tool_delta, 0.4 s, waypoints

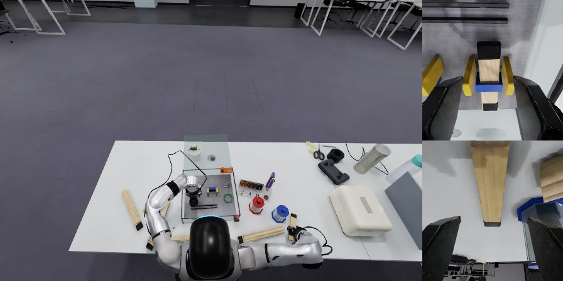R 423 969 256, 17 88 43, -93 0 37, 54. L -72 940 421, -1 99 12, -100 0 -7, 42. Camera 1027, 1 76 65, 100 -2 0

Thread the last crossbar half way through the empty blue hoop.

R499496548499500499499 L500500500500500500501
